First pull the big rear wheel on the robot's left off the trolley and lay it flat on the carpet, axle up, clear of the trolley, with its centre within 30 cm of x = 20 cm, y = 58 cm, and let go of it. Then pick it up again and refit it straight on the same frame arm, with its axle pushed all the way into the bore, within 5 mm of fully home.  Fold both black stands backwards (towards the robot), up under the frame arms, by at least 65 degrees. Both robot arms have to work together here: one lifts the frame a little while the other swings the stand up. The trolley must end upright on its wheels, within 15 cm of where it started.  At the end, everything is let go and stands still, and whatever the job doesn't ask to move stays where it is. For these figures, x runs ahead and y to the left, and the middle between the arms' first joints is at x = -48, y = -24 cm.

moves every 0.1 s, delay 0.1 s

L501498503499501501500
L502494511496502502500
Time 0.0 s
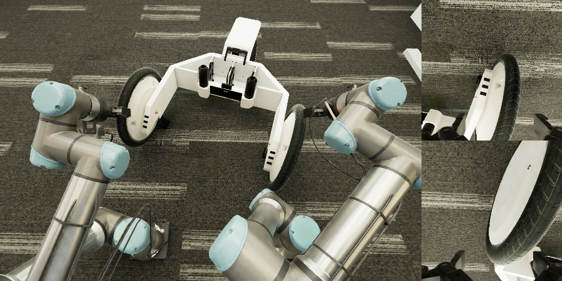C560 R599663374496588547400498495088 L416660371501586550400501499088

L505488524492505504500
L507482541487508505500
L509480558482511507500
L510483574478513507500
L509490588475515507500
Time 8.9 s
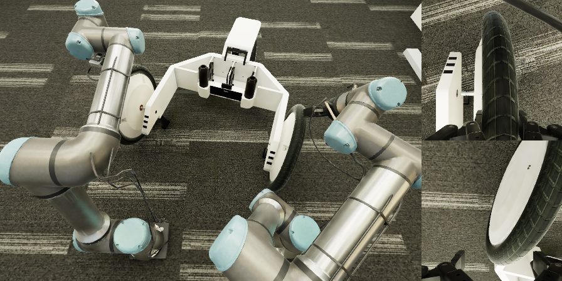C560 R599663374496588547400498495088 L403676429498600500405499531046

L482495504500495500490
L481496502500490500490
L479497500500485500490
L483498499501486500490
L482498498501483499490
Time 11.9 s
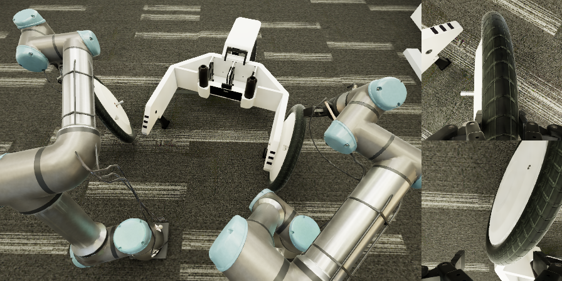C560 R599663374496588547400498495088 L368677419509599505414510449046

L481503489505500493490
L485502490504500494490
L485502490504500494490
L485503490504500494490
L483503490504500494490
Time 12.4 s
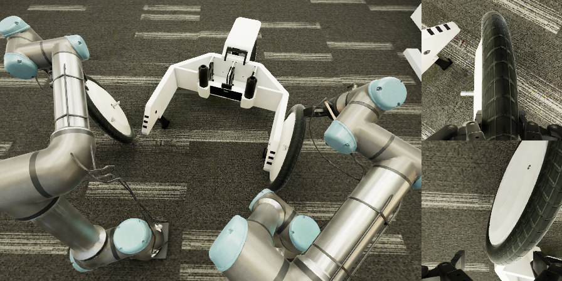C560 R599663374496588547400498495088 L363678416515598509415518450046

L482504489504500493490
L482504489504500493490
L482504489504500493490
L484505490504500494490
L484506490504500494490
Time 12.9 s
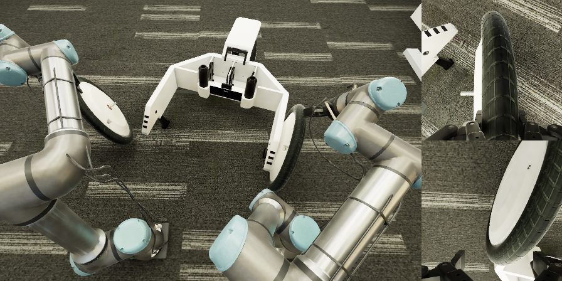C560 R599663374496588547400498495088 L357679412521597513417525450046

L484506490504500493490
L483507490504500493490
L482507490504500493490
L482507490504500493490
L482507490504500493490
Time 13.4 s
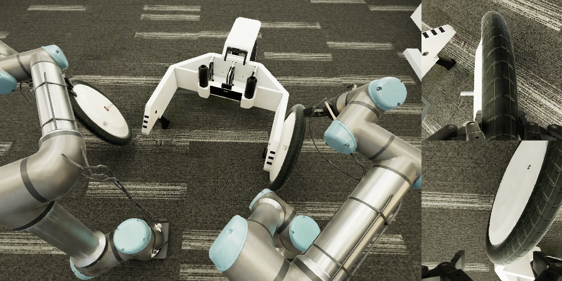C560 R599663374496588547400498495088 L351681409527595516418532452046

L484507491503500494490
L484507491503500494490
L484508491503500494490
L483509490504500493490
L483509490504500493490
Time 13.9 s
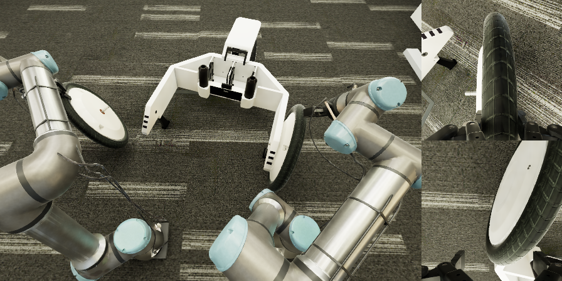C560 R599663374496588547400498495088 L346683406533592519421538453046

L483510490504500493490
L483510490504500493490
L485509491503500494490
L485510491503500494490
L485510490503500494490
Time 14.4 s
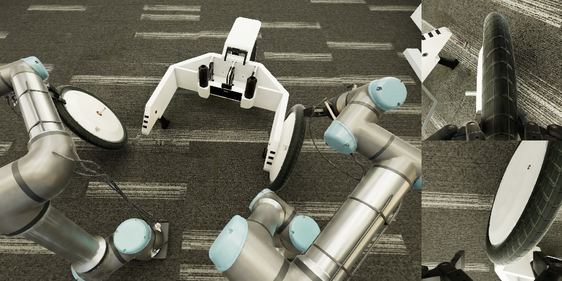C560 R599663374496588547400498495088 L340686402539589523423545454046

L484511490503500494490
L483512490503500493490
L482512490503500493490
L482512490503500493490
L484511491503500494490
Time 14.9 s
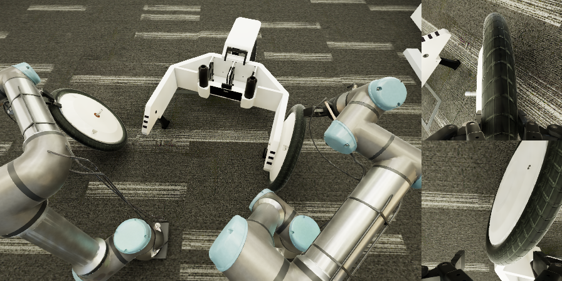C560 R599663374496588547400498495088 L335689399544586526426551456046

L484511491503500494490
L484512491504500495490
L484513491504500494490
L484513491504500494490
L484514491504500494490
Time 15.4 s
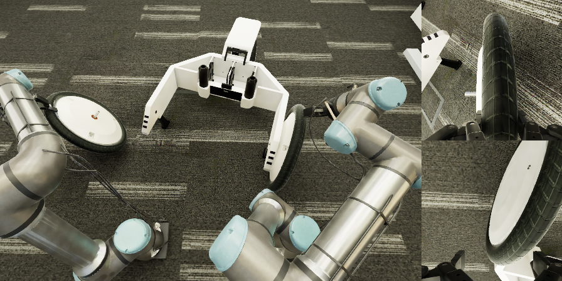C560 R599663374496588547400498495088 L330693396549582529429557458046

L484514491503500494490
L485512492503500495490
L485513492503500495490
L485514492503499495490
L485514492503499494490
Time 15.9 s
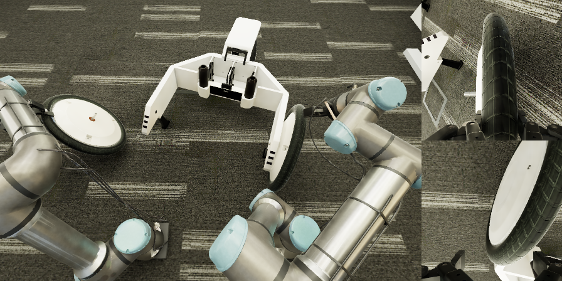C560 R599663374496588547400498495088 L326697393553578531432562460046

L485515491503499494490
L485516491503500494490
L484516491503500494490
L486514492503500495490
L486515493503500495490
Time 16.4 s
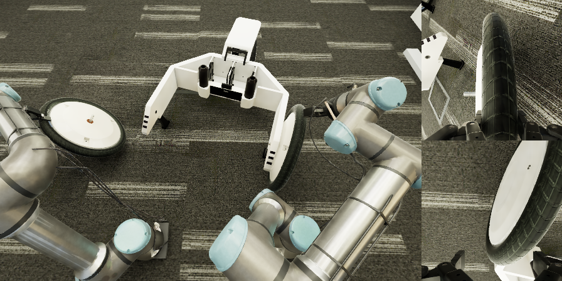C560 R599663374496588547400498495088 L321702390558574534436567462046

L487515493503500495490
L486516493503500495490
L486517492503500495490
L486518492503500495490
L486518492503500495490
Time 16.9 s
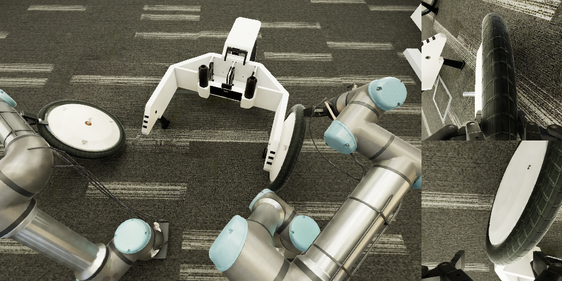C560 R599663374496588547400498495088 L317706388561570536440571464046

L488516493503500495490
L488517494502500495490
L488517494502500495490
L488518494502500495490
L488519494503500495490
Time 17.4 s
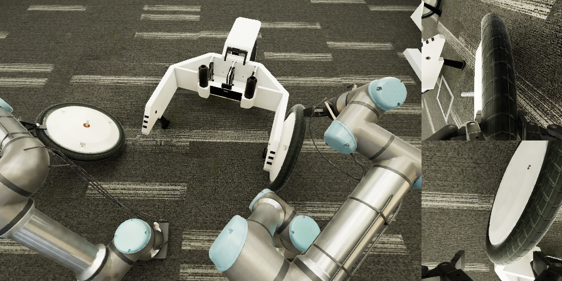C560 R599663374496588547400498495088 L313711386564566538443575466046

L488520494503500495490
L488520493503499495490
L490518494502499496490
L490519494502500496490
L490519495502500496490
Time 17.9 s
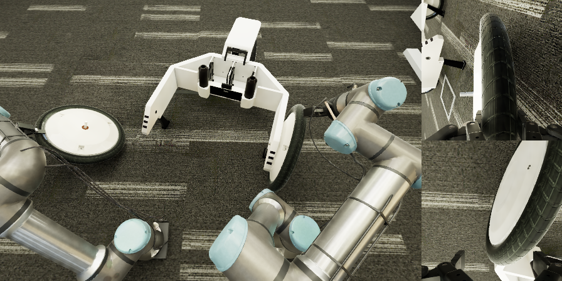C560 R599663374496588547400498495088 L309717383567562540446578468045

L490520495502500496490
L490521495502500496490
L490522495502500496490
L490522495502500496490
L491520495502500496490
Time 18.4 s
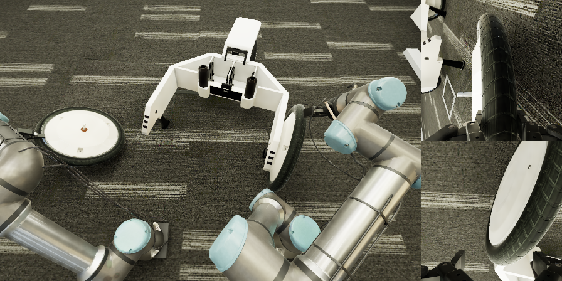C560 R599663374496588547400498495088 L306723382569559541449581470045

L492520495502500496490
L492520496502500496490
L492521496502500497490
L492522496502500497490
L492523496501500497490
